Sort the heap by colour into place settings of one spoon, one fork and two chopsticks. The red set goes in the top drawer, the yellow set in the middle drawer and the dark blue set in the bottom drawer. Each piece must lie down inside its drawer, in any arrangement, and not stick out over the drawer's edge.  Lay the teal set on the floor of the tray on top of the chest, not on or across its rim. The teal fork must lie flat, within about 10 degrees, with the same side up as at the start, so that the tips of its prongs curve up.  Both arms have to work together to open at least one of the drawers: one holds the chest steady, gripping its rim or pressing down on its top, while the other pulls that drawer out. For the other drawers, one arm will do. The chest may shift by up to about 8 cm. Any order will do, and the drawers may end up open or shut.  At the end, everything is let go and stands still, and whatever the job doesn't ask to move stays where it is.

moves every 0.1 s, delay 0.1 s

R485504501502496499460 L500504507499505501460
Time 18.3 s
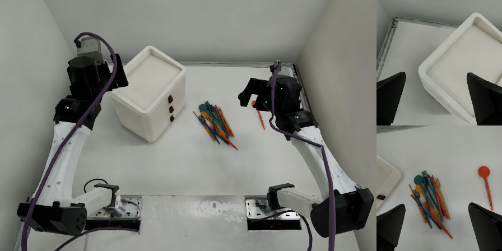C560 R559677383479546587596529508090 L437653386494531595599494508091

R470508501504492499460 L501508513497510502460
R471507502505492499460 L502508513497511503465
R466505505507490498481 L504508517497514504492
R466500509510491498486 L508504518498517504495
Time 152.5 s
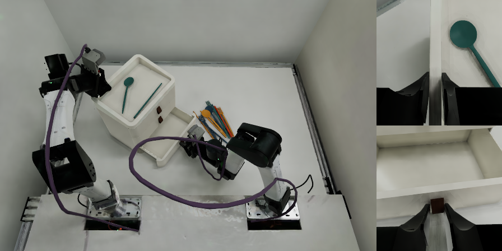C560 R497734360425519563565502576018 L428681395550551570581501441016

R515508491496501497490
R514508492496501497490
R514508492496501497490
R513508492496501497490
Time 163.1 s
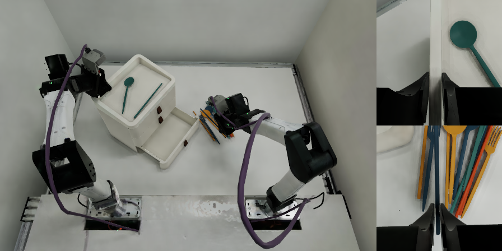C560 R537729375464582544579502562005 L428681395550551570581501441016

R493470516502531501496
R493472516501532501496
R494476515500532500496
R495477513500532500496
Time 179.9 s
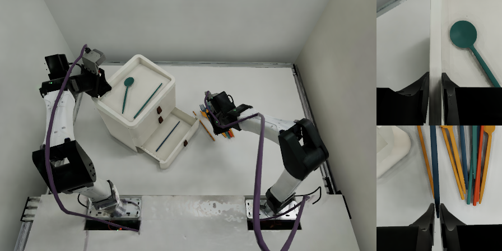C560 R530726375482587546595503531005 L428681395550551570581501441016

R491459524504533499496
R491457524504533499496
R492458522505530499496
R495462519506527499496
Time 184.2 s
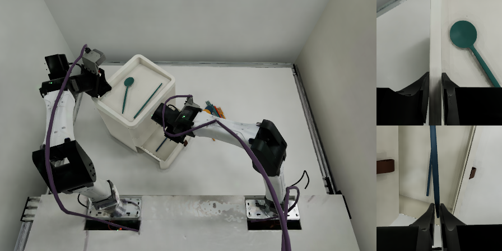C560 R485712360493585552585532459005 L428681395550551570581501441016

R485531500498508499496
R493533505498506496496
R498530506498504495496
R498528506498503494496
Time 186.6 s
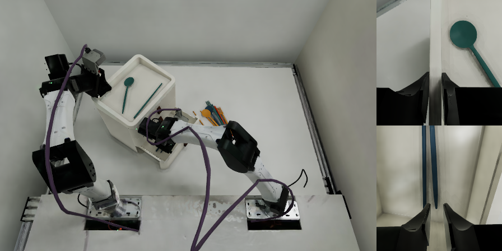C560 R477734360504588547584522451016 L428681395550551570581501441016

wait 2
R500485504501501504500
R500470509503502507500
R500457513507499509518
R500443517511496511518
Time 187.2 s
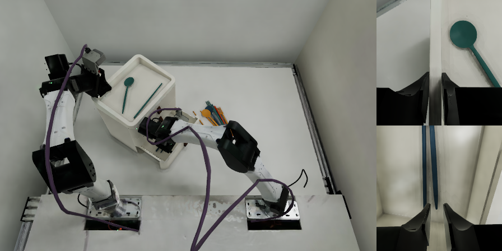C560 R477733361504588547584523450018 L428681395550551570581501441016

R499446516515490510513
R500459513518484506500
R500477510519480502500
R499489510520478499500
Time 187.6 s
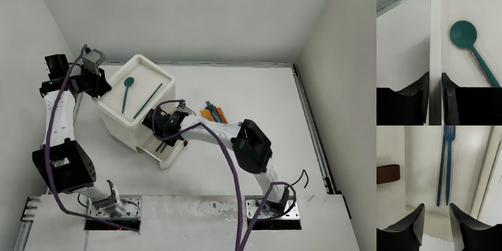C560 R479721365494582557584534459033 L428681395550551570581501441016

R496489511521477499500
R493482512522476500500
R491475513523476502500
R490472513524475503500
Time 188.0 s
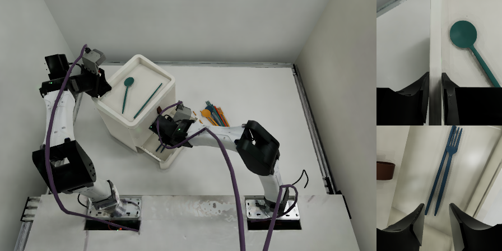C560 R481724365487575565593532481033 L428681395550551570581501441016

R490472512524475503500
R490474512524475503500
R489473512524476503500
R489473511524475504500
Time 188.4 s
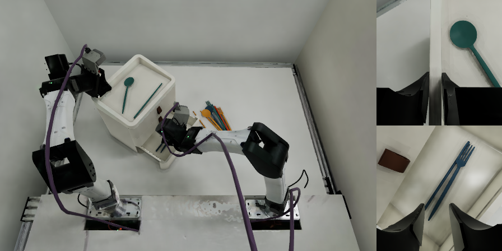C560 R482724366474564573595530507033 L428681395550551570581501441016

R489472511523475504500
R489471510523474505500
R487469509523473505500
R486469507523472505500
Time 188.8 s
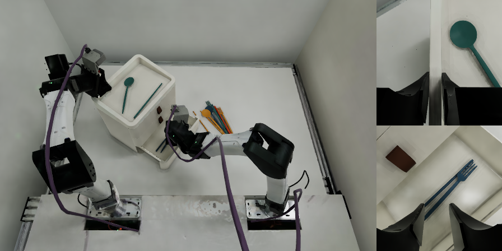C560 R483724368462553576593523530033 L428681395550551570581501441016

R486468505524471505500
R486467504524471505500
R487466503524471506500
R486465503525471506500
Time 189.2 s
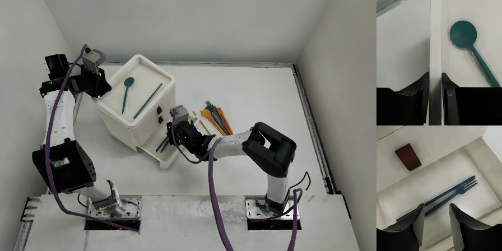C560 R484725369448544573585515551033 L428681395550551570581501441016

R487466502523473506500
R487468499521475506500
R488472496516481506500
R489476494512485506500
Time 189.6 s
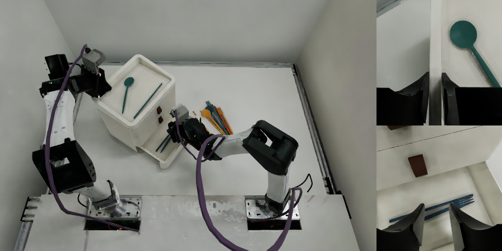C560 R484722372435534568574506567033 L428681395550551570581501441016

R490480493509489506500
R492482493507491505500
R494484493506493505500
R495486493505493505500
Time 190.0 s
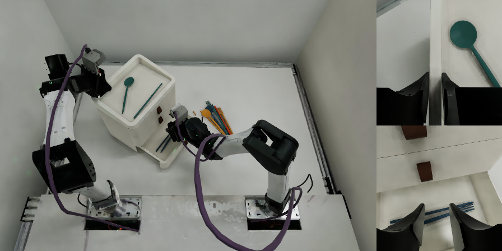C560 R483721371431531566570504572033 L428681395550551570581501441016

R495485495505494505500
R495483497505496505500
R495482500504498505500
R497485501503499504500
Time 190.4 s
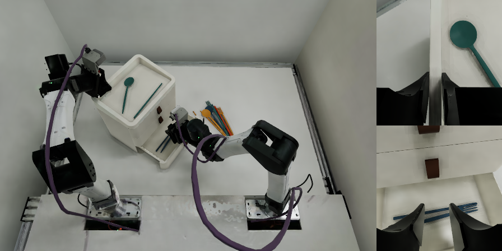C560 R482720369427528563566503575033 L428681395550551570581501441016

R499491501502500503500
R500498501
R501503501
R502505500
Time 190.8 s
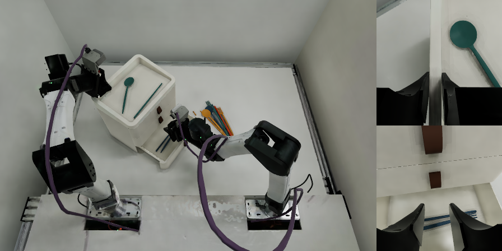C560 R481716370425523563565503576033 L428681395550551570581501441016

R502506500
R502506500
R501505500
R501504500
R500504500
R500504500
R500504500
R492508506
R483512511499501499500
R479512514
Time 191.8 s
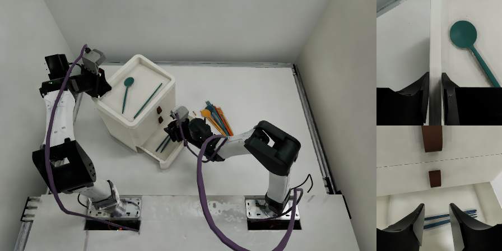C560 R481717370426524562565503576033 L428681395550551570581501441016

R476507516
R481499514
R483495513
R485497511
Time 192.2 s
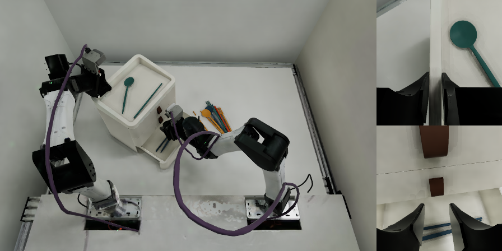C560 R476720373426524562565503576033 L428681395550551570581501441016

R486499511
R490502508
R493503506
R495503504499502499466
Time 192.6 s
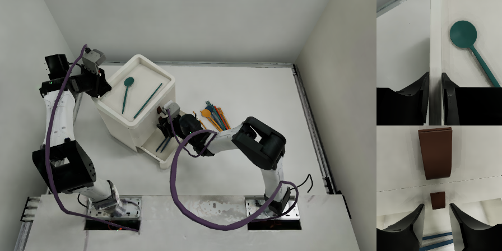C560 R473719375426523563565503576033 L428681395550551570581501441016

R496502505499502499466
R496501505499502499479
R495501505499502500483
R495501504499502500483
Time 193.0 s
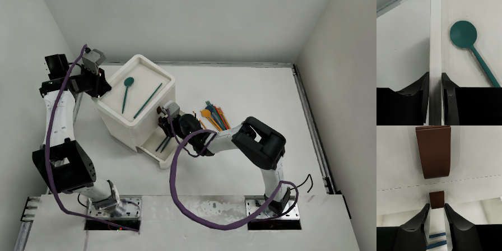C560 R473719376426524563565503576017 L428681395550551570581502441016

R497501504500502500483
R510501495 L502501498
R523500486 L504501497
R535500478 L504501497
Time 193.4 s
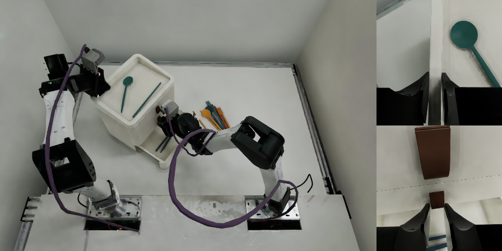C560 R473719376426524563565503576017 L427681396549550571581503442015

R546500471 L504501497
R541499474 L503501497
R541498474 L503501498
R539498475 L503501498
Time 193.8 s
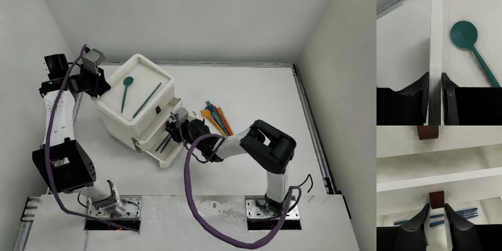C560 R482720370427524563566504575017 L427681396549550571581503441015

R539497476 L502501498
R534496479 L502501498
R529496482 L501501498
R525496484
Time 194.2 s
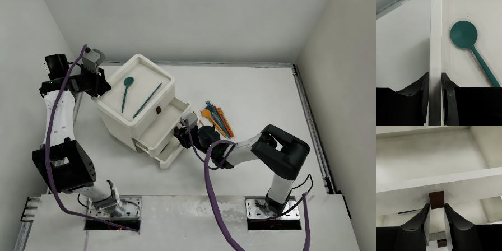C560 R491720364427525564567504575017 L428681396550551570581502441015

R523495485
R517495489
R515495490
R514495491
